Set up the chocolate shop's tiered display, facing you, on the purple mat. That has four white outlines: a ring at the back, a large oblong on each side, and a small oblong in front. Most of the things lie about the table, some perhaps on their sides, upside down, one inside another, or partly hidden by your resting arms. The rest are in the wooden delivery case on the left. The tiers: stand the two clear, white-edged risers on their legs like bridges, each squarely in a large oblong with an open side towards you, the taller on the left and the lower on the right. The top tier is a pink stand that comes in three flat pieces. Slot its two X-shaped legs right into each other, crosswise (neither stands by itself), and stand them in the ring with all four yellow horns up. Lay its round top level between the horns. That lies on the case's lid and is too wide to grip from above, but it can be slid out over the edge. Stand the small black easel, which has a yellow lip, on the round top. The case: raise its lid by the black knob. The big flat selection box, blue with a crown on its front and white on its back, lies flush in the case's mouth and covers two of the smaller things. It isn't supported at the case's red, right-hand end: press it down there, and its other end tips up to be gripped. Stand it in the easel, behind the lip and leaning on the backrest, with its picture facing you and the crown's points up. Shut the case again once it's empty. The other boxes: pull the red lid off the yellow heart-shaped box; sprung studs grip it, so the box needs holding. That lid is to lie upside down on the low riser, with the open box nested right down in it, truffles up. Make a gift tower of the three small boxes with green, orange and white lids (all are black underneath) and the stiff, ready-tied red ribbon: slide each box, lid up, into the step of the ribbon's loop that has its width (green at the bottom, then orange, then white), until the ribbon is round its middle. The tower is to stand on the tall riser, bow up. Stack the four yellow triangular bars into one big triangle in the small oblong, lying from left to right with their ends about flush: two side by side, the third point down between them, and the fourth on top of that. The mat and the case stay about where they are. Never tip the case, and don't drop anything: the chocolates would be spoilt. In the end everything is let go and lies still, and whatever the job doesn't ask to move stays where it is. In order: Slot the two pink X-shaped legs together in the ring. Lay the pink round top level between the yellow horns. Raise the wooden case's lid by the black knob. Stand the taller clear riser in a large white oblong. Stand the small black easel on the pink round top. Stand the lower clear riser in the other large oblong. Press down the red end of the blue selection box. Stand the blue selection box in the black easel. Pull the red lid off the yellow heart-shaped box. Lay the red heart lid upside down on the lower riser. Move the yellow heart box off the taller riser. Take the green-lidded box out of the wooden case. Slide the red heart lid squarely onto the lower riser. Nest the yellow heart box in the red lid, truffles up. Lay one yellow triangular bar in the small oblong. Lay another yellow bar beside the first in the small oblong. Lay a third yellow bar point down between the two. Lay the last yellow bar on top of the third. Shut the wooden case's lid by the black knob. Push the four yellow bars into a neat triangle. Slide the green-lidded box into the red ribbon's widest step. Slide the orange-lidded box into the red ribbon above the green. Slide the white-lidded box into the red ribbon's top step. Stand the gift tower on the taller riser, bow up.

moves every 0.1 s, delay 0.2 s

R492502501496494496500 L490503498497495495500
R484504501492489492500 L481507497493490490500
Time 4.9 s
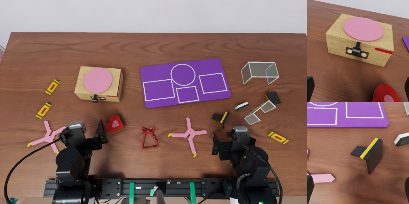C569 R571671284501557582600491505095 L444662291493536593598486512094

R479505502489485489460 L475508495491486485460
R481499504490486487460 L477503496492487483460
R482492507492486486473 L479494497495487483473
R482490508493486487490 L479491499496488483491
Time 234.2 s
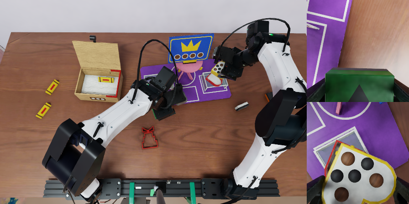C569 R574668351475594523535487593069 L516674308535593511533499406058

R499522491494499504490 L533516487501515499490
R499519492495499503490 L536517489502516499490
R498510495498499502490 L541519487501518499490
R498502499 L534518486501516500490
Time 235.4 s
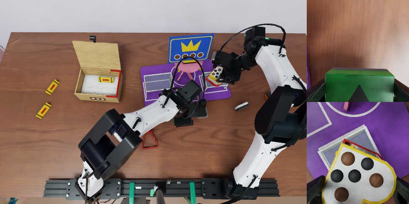C569 R574674348471594518535493593069 L537686303539592504506501400058

R501498500 L497525491498503503490
R501498500 L496524490497503503490
R501498500 L496523490497503503490
R501498500 L496523491498503503490
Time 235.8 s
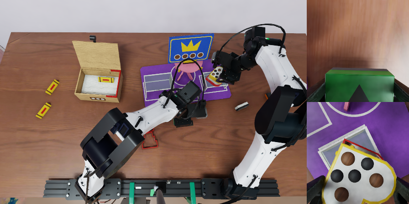C569 R574674348471594518535493593069 L537689303539592504506501400058

R501498500 L496524491498503502490
R500498500 L496523490498503503490
R500497501 L495520490497503503490
R500497501 L496517491498503503490
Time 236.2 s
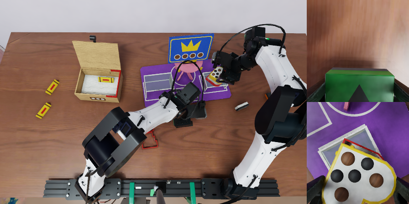C569 R574674348471594518535493593069 L537691303539592504506502400058

R500497501 L497516491498503502490
R500497501 L496516491498503502490
R500497501 L496516491498503503490
R500497501 L496513491498503503490
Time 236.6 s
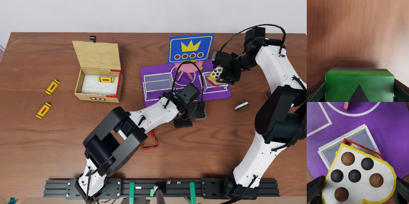C569 R574674348471594518535493593069 L537692303539592504506501400058

R500497501 L499507494
R500497501 L500503496
R500497501 L501502497
R500498501 L500502497
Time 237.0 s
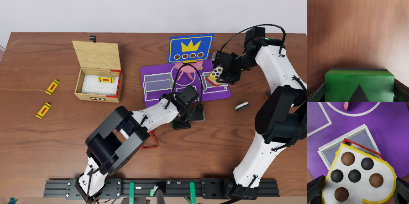C569 R574674348471594518535493593069 L536695301537593502504500400058

R500498501 L500502498
R500498501 L500501498
R500498501 L500501499
L500501499
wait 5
R499502501500500499490 L500501499499500500523
R498504502499500498490 L499501499499500500523
R499507502 L500501499499500500519
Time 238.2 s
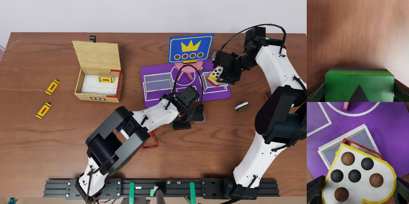C569 R574674348471594518535492593069 L536695301537593501503500400059

R499510502 L498499502
R498510502 L498499502
R497510501 L498499502
R497511499 L501494504501499499500
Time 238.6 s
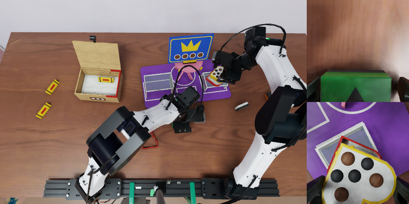C569 R575674349473594519535491593069 L537696300537593500503499400079

R497510499 L503489506502499498500
R494511499 L502485506502499498500
R492510498 L500481506503499497500
R491511497 L498479506503499497500
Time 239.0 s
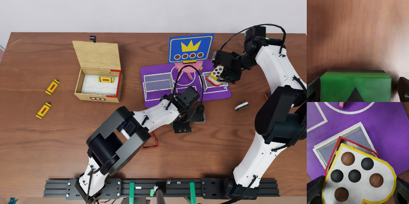C569 R575674349473594520535490593069 L537696300537593500503499400079

R492511497497501500490 L496477505502499498500
R495511496497501500490 L494471504
R497511495496501501490 L492465506503499497500
R499512494496501503490 L492459508504499496500
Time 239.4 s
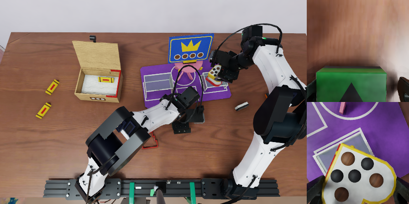C569 R572674350473594521534489593069 L535696299535594498503497400079

R499512494496501504490 L492458510505499496500
R499513494496501505490 L494461511505499495500
R498513494496501506490 L497466511505500495500
R499515494496501508490 L498469511505500495500
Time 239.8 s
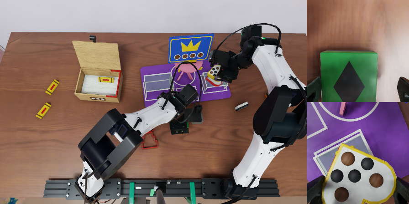C569 R572674350473594521534489593069 L531690297533594496503495400079

R500517494496501509490 L499470511506499495500
R501519494496501511490 L501470512506499495500
R501521493495500512490 L502472512506499495500
R500523492494500512490 L502475513506499495500
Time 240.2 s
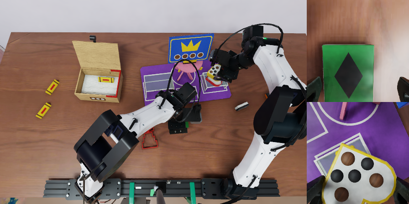C569 R572673351469592522535490593069 L530688297533594496502495400079

R499525492494499511490 L503475513506499495500
R499525493495499509490 L503475513506499495500
R499525493495499508490 L503475513506499495500
R499523492495499507490 L503478512505499495500
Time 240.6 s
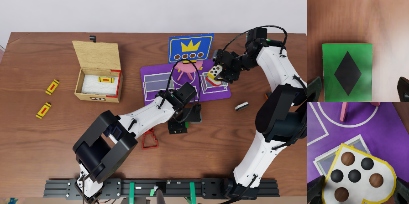C569 R572675351462590522536493593069 L530687297533594496502495400079

R499522492495499506490 L504485509504499497500
R499521492495499505490 L503493506
R499520492495500504490 L502498503
R500520492495500504490
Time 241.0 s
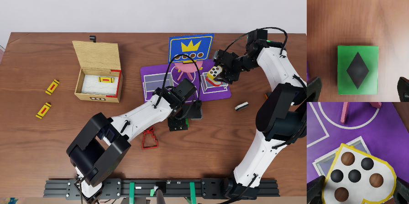C569 R572676351459588522536494593069 L530681300537593500503499400079

R500520492495500503490
R500517493495500503490
R500515494496500501490
R500514494496500500490
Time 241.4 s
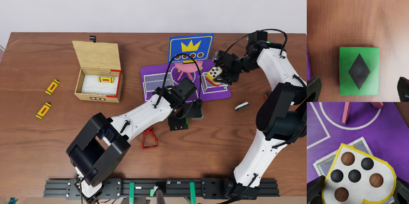C569 R572677350456587521536496593069 L531681300537593500503499400079

R501514494496500498490
R501513494496499497490
R501512495496499497490
R501512495496499498490
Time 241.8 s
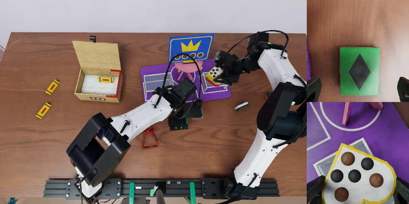C569 R572677350453586522537497593069 L531681300537593500503499400079

R501512495496500497490
R501512496496500497490
R501512495496500497490
R501512495496500497490
R501512495496500497490
R501512495496500497490
R501512495496500497490
R501507495496500497490
R501501494496500496490
R503496496496500492490
R504491496497500488490
R506487499498501482490
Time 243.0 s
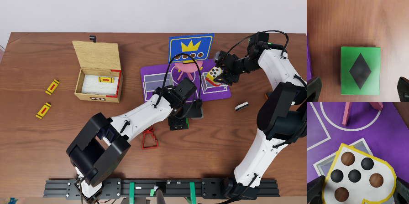C569 R572677350453586521536497593069 L530681300537593501503500400079

R508482501500501478490
R509483501500501481490
R510485501501502485490
R510486501502503490490
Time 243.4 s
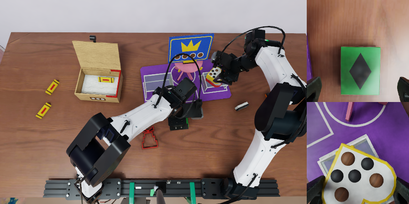C569 R571676349462591517534496594069 L530681300537593501503500400079

R511487501502503491490
R511487500502503492490
R511487500502502492490
R510488501502502493490
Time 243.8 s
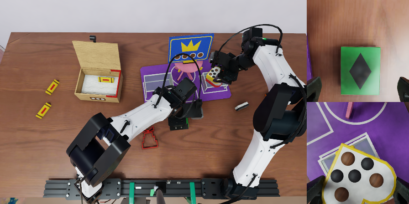C569 R571676349466593517534495594069 L530681300537593501503500400079

R506489502502502496490
R503490503502501498490
R500490504
R498491504503500502490
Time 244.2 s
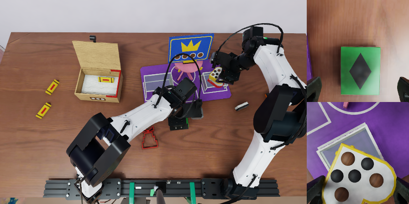C569 R574675348473595516535494593069 L530681300537593501503500400079

R497491505503500502490
R496492504503499503490
R496492504503499503490
R496492504503499502490
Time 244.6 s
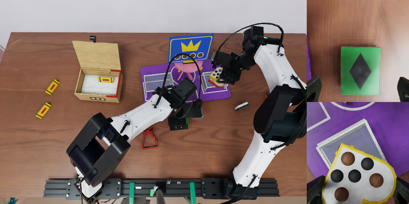C569 R575675348475596516535493593069 L530681300537593501503500400079

R495493503502499502490
R496494502502499503490
R497496502
R497498500
R498500500
